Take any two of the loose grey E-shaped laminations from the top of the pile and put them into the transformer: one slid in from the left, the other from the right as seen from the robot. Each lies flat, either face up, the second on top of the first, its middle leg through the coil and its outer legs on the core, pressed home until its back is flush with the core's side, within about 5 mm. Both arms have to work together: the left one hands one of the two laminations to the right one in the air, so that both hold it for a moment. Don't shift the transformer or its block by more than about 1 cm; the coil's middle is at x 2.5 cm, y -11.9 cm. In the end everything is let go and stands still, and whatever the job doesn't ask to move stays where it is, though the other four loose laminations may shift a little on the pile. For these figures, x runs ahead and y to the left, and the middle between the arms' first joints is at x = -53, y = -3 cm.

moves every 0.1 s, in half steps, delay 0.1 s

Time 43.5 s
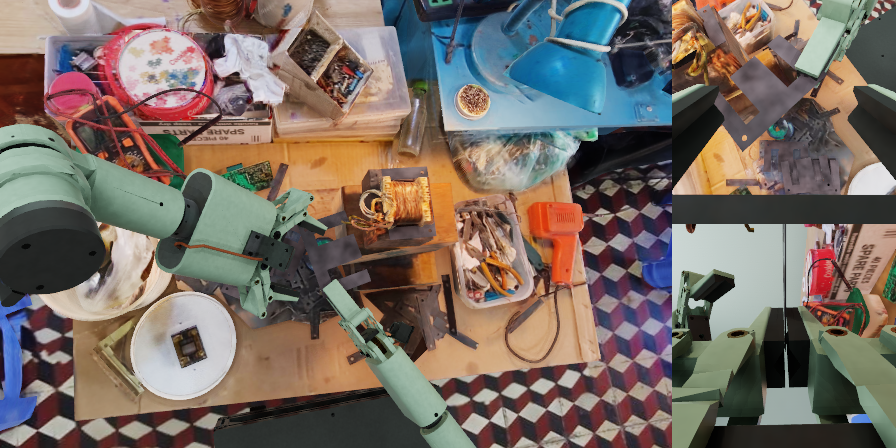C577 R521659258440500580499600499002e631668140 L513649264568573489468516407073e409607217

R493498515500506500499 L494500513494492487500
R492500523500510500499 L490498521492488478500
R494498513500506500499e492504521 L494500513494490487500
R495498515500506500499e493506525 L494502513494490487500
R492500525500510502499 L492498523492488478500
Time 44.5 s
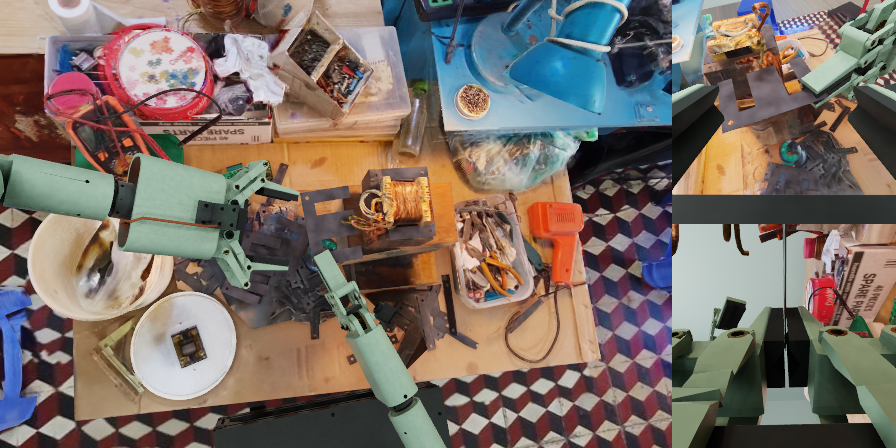C577 R517658267451500587499600500002e622668150 L509649274587549497490511401073e403619208

R495500517500508500499 L493498515493490484500
R495498517500508500499 L493500517493490484500
R496498509e502506535 L497502508495496491500
R498500510500502500499e509508540 L499500508497496491500
R500498514500504500499 L498498512496494489500
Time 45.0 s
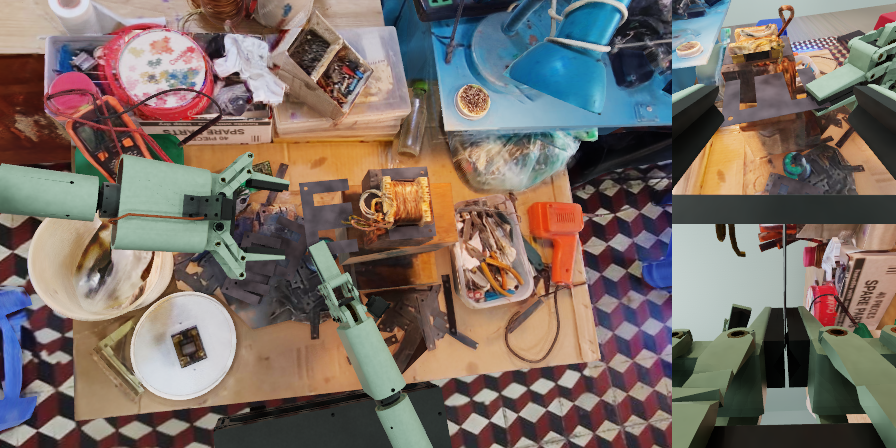C577 R517659270456500590499600499002e621668156 L508649277592539500497508400073e402624205

R500498512500506500499 L496500511496492489500
R498500510e500502533 L496498509496494489500
R499500508500502500499e508506538 L497500508497496493500
R505500507 L497500506497496493500
R506500503500502500499 L497500506497496493500
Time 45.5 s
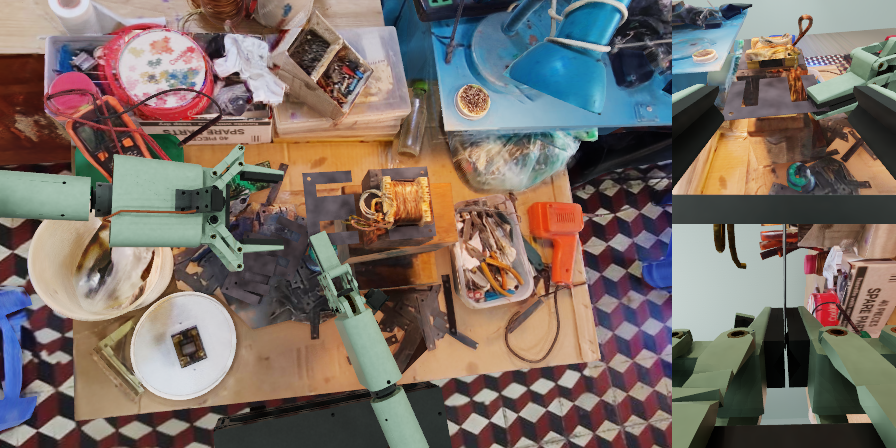C577 R517659273460501592499600499002e621669163 L507648279595530504503505400073e403627203

R508500503 L497500506497496493500
R506500503e515506531 L499498506497496493500
R506500503e517506540 L499500506497496495500
R505500505 L499500506499498496500
R506498503 L499500504499498496500
